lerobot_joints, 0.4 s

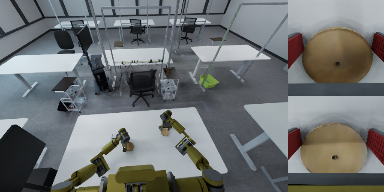R joints -41 90 -132 55 31 -95 -146, 586 -312 5, 0 0 -100, 1 -100 0, 83. L joints -120 -104 145 -84 -19 111 -139, 430 127 3, 0 -1 -100, 98 -22 1, 83. Camera -55 -27 1261, 70 -5 -72, -7 -100 0
{"right_j1.pos": -41.0, "right_j2.pos": 90.4, "right_j3.pos": -132.5, "right_j4.pos": 54.9, "right_j5.pos": 30.6, "right_j6.pos": -94.5, "right_j7.pos": -146.4, "right_grip.pos": 100, "left_j1.pos": -120.4, "left_j2.pos": -104.1, "left_j3.pos": 144.8, "left_j4.pos": -84.0, "left_j5.pos": -18.6, "left_j6.pos": 111.5, "left_j7.pos": -139.1, "left_grip.pos": 100}

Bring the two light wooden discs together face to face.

{"right_j1.pos": -42.6, "right_j2.pos": 89.4, "right_j3.pos": -132.6, "right_j4.pos": 58.7, "right_j5.pos": 30.5, "right_j6.pos": -96.0, "right_j7.pos": -145.6, "right_grip.pos": 96, "left_j1.pos": -122.0, "left_j2.pos": -103.8, "left_j3.pos": 147.5, "left_j4.pos": -82.7, "left_j5.pos": -21.1, "left_j6.pos": 109.9, "left_j7.pos": -141.7, "left_grip.pos": 95}
